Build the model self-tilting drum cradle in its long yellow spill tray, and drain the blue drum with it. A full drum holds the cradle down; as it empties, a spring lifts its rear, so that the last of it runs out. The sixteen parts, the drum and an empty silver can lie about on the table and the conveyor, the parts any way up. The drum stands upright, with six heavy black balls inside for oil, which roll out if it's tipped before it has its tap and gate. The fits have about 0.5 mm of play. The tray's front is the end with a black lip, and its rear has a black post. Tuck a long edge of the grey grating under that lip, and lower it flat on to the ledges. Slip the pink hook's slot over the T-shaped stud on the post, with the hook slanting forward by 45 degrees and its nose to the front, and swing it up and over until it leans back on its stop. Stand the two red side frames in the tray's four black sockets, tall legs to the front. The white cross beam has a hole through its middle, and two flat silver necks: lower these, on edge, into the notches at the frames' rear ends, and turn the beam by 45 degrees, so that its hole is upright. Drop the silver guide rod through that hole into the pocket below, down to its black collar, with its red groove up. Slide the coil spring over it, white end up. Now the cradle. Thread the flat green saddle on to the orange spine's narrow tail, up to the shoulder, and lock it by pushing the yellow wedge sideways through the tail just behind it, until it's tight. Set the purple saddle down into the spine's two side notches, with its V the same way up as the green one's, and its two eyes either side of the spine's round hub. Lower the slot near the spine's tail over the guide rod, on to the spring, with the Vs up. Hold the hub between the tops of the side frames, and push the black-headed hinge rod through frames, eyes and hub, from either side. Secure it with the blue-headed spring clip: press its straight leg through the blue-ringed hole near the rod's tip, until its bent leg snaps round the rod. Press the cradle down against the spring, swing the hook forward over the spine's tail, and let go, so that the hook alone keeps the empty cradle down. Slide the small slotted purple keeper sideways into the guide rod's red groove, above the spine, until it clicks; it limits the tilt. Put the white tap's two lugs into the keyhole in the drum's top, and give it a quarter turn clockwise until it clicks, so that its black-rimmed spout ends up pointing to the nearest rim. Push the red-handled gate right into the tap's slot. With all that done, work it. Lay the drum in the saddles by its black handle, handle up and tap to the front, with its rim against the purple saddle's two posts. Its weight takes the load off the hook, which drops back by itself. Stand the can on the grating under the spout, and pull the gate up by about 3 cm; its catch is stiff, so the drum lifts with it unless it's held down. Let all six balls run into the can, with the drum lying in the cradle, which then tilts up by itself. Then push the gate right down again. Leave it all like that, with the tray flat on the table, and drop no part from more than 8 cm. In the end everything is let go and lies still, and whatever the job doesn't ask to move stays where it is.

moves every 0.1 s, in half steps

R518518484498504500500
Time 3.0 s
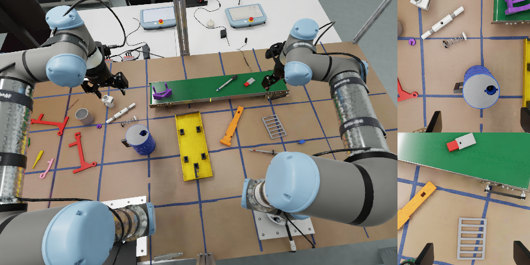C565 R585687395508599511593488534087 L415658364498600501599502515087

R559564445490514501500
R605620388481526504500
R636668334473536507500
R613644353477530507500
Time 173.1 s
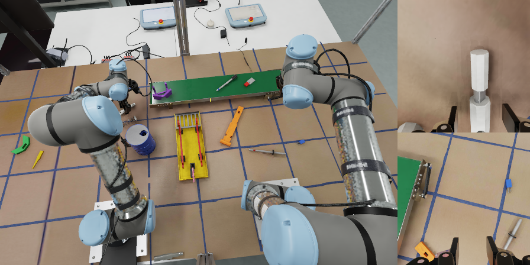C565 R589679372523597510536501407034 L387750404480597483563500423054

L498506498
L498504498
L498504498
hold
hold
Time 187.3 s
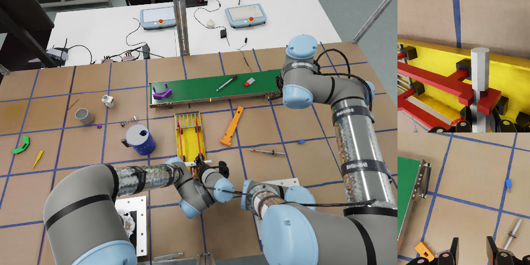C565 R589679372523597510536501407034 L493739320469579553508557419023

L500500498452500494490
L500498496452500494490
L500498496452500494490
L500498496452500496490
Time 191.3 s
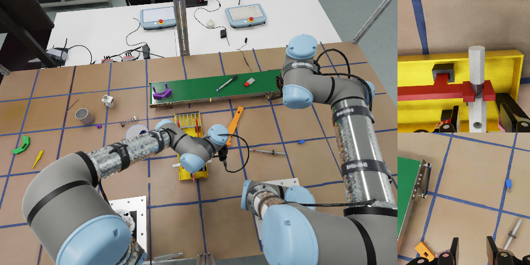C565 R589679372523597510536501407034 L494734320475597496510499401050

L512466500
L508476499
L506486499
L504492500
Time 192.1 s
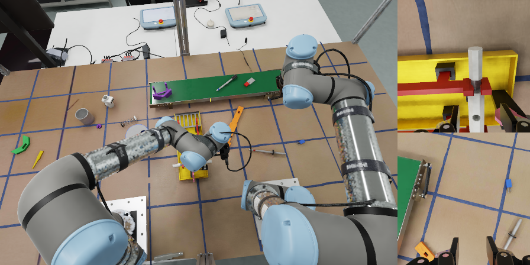C565 R589679372523597510536501407034 L495730320475597496510499400050

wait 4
L481478524500492500500
L436428575500476500500
L388378621500460500500
L373362627500456500500
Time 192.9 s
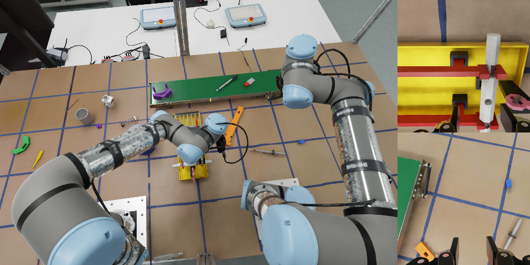C565 R589679372523597510536501407034 L491726325475597495515499401050

L395388600500464500500
L428424564500476500500
L457458535500486500500
L478478517500492500500
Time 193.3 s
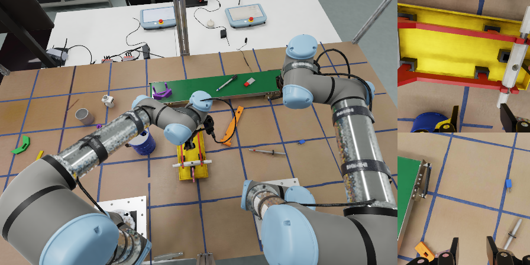C565 R589679372523597510536501407034 L479713336476597491529498404050

L489488509
L496494503
hold
hold
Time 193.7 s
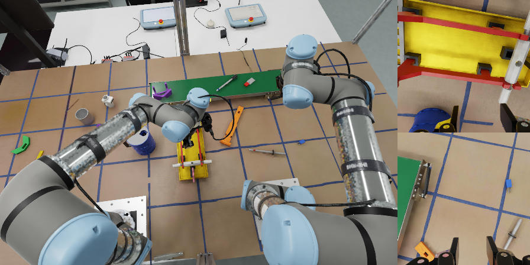C565 R589679372523597510536501407034 L478712337476597491531498405050

L504504499
L504504499
L504504499
L502504496
L500504498
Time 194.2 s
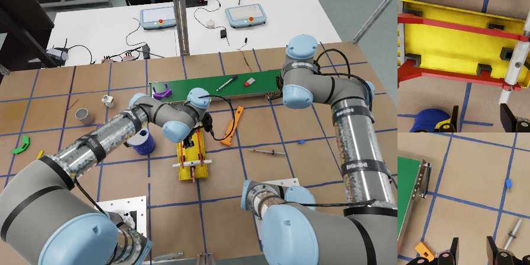C565 R589679372523597510536501407034 L478712337476597491531499405050

hold
hold
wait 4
L475508519500492500500
L420526559500476500500
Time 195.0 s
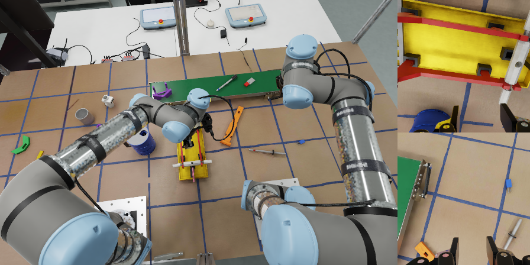C565 R589679372523597510536501407034 L477712338476597490532498405050

L366544590498460500500
L351548596498456500500
L378540575498464500500
L417526548500476500500
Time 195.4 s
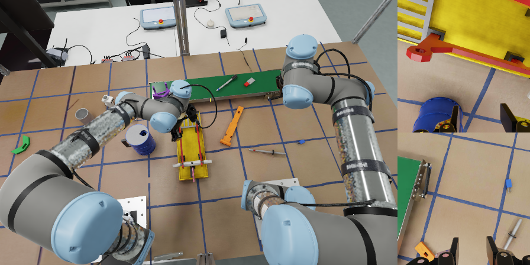C565 R589679372523597510536501407034 L462717348478597486546498411050

L455514525500488500500
L478508511
L489504505
L496502503
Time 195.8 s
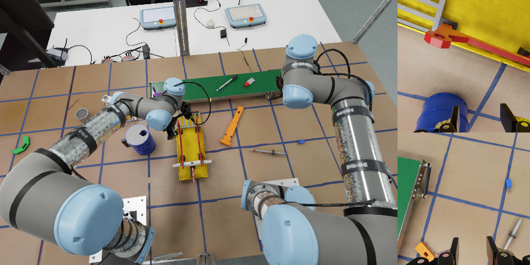C565 R589679372523597510536501407034 L458719350479597485550498413050

hold
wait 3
R498508500500502500500
R488526499498506498500
R477552493496514498500
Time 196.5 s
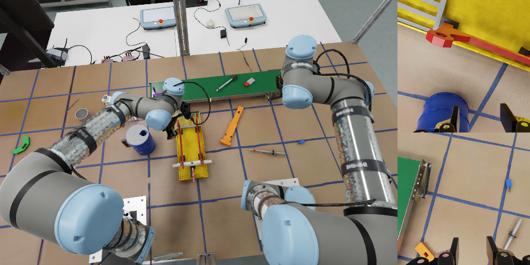C565 R589679372523597510535501406034 L458719350479597485550498413050

R461586487495522495500
R448616477493530493500
R436644466491536491500
R428666451492540487500
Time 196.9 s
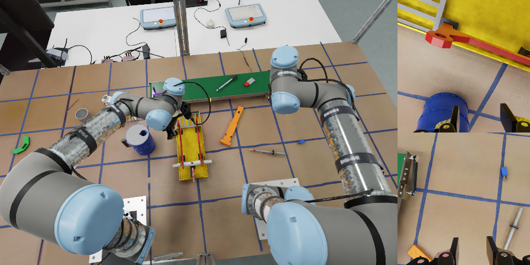C565 R583693370526596504524497403034 L458719350479597485549498413050

R424678434492544483500
R424684418495546477500
R427682404499546474500
R435672393501544472500
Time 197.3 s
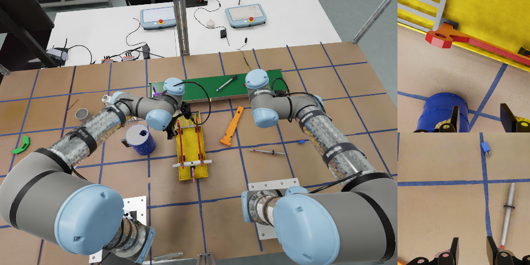C565 R574714361534594496505493400034 L458719350479597485549498413050

R445658388506540470500
R457640390508536471500
R470618398509530473500
R481594413509524477500
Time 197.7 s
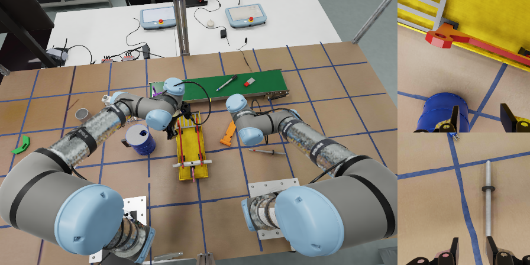C565 R568732348544589492489496401034 L458719350479597485549498413050

R488568434508518483500
R493542457505510489500
R497524475503506492500
R498512488
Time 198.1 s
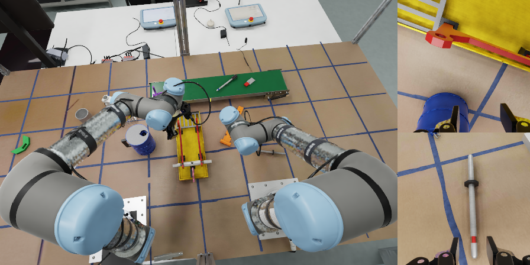C565 R567738342548587492483500401034 L458719350479597485549498413050

R499506494
R500504496
hold
hold
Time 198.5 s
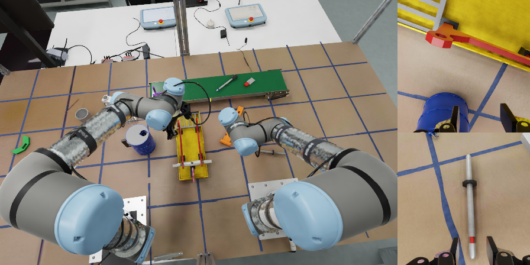C565 R567738342549587491483500402034 L458719350479597485549498413050

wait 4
R506508499
R512516498
R519524496
R523528497
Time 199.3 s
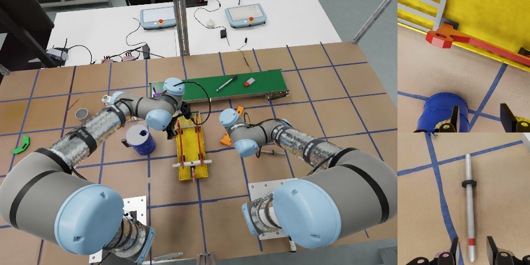C565 R568740341549587491483500402034 L458719350479597485549498413050

R523528497
R523526497
R521524497
R519522496
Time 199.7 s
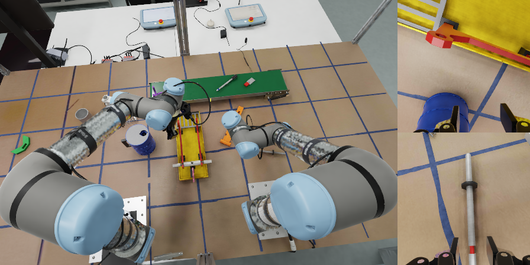C565 R571743341549587491483500402034 L458719350479597485549498413050

R516520498
R516518498
R512516498
R512514498
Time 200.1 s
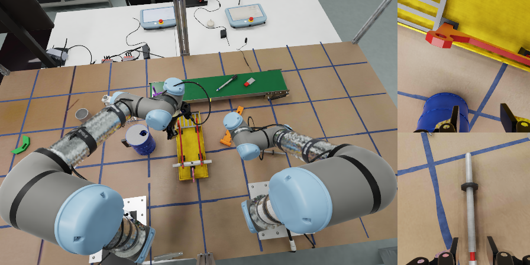C565 R573746340549587491483500402034 L458719350479597485549498413050

R510514499
R508512499
R508512499
R506510499
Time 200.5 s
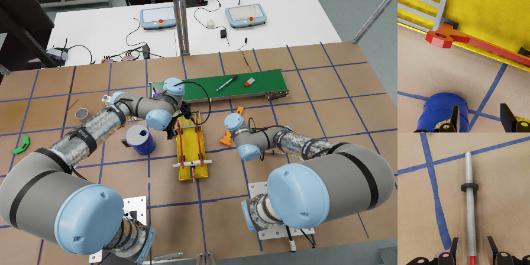C565 R574747340549587491483500402034 L458719350479597485549498413050

R506510499
R506510499
R506508501
R504506500
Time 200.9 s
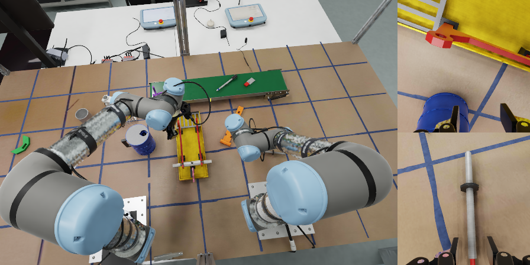C565 R574748340549587491483500402034 L458719350479597485549498413050

R504506500
R504506499
R504506499
R504506499
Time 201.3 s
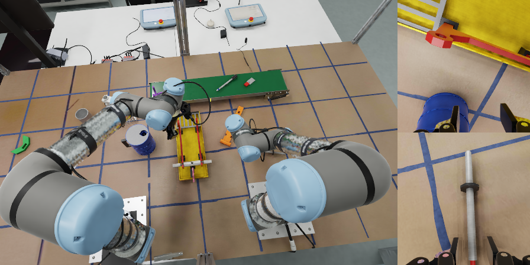C565 R575749340549587491483500402034 L458719350479597485549498413050

R504508500
R506508501
R506508501
R506508499
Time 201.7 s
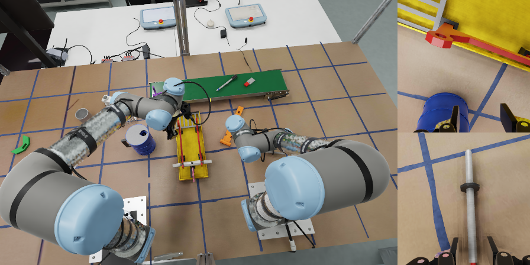C565 R575750340549587491483500402034 L458719350479597485549498413050

R504506499
R502504500
hold
hold
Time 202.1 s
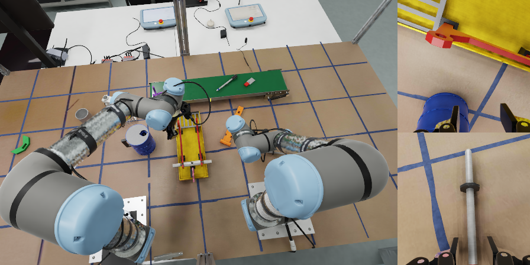C565 R575751340549587491483500402034 L458719350479597485549498413050

hold
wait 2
R500498500500500500466
R500498500500500500466
R500498500500500500466
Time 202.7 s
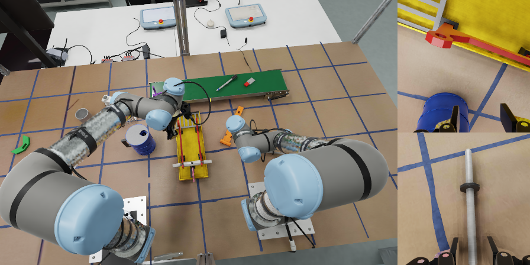C565 R575751340549587491483500402028 L458719350479597485549498413050

hold
R500498500500500500480
R500500500500500500491
R500500500500500500491
R500500500500500500491
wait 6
R500488500
R500476500
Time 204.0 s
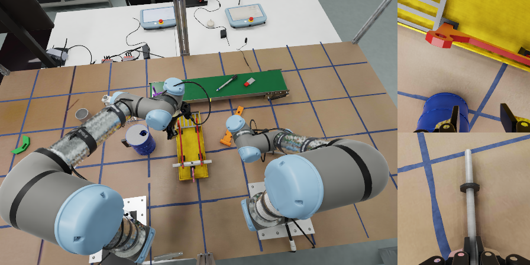C565 R575750340549587491483500402009 L458719350479597485549498413050

R500466500
R500458500
R500454500
R500460500
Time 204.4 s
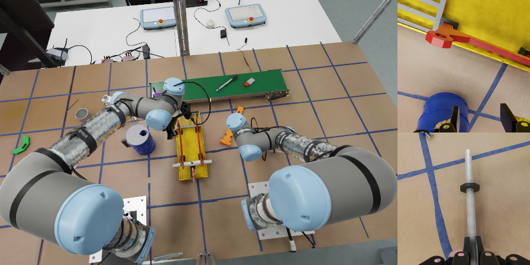C565 R575746340549587491483500402009 L458719350479597485549498413050

R500472500
R500482500
R500492500
R500496500
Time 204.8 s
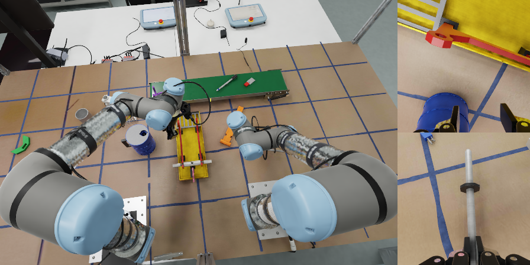C565 R575743340549587491483500402009 L458719350479597485549498413050

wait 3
L484484512500494500500
L440442543502480496500
L380386576505462495500
L325336593507448491500
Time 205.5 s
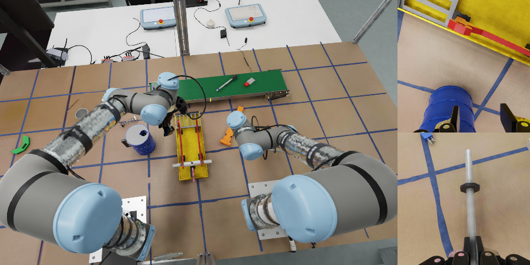C565 R575743340549587491483500402009 L452713355481597485555498417050

L347358576507454493500
L335350564507454493500
L362376543507462495500
L398410528504472497500
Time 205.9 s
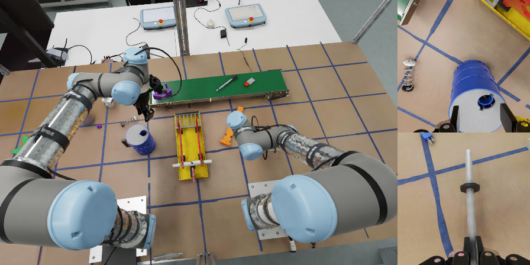C565 R575743340549587491483500402009 L433695363487598484570498429050

L434442516504482497500
L463468509502490498500
L481484506
L492492503
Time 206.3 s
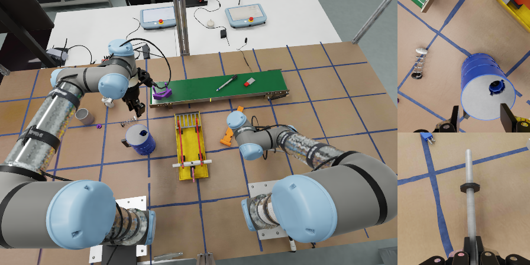C565 R575743340549587491483500402009 L426690365488598484574498433050

L496496501
hold
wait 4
R496500500498498502491
R484500498491494507491
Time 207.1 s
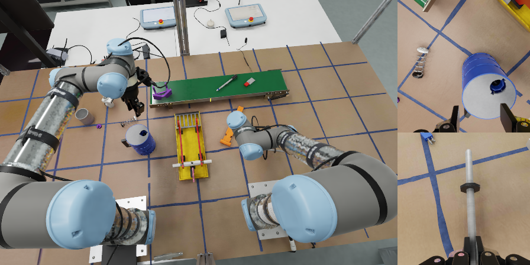C565 R575743340549587491483500401009 L426690365489598485575498433050

R465500494482490516491
R441496491470482527491
R413488485459474537491
R388476478450468548491
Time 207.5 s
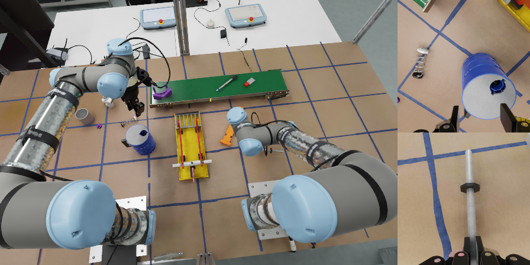C565 R569743339542590484490487401009 L426690365489598485575498433050

R365460471444462560491
R343438462439458571491
R326412456439454581491
R313384450440454589491
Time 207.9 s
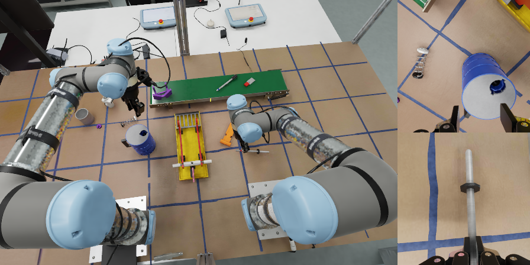C565 R551737335520592467514464408009 L426690365489598485575498433050

R305356449443454598491
R299328449449458602491
R346360461462470580491
R347342465468474581491
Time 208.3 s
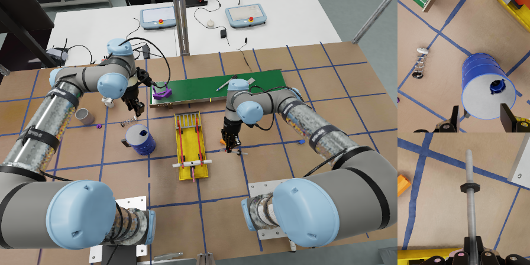C565 R529719329493585448545456422009 L426690365489598485575498433050

R351328469473478583491
R344306471477482588491
R344290474481486590491
R381334483487490569491
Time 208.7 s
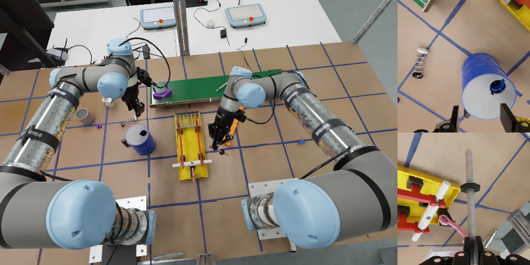C565 R511698326469572438565468431009 L426690365489598485575498433050

R391336488490494565491
R402346494493498560491
R410352495495500558491
R422366498498500550491
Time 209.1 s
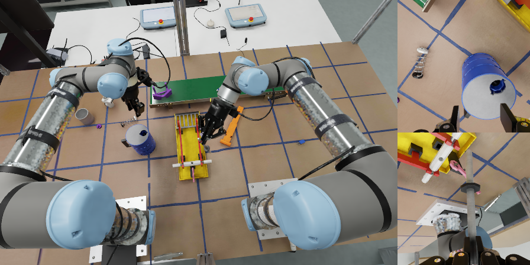C565 R499679325453560435572483433009 L426690365489598485575498433050

R442396499499502538491
R462430499499502524491
R478458499500502514491
R490478501499500508491
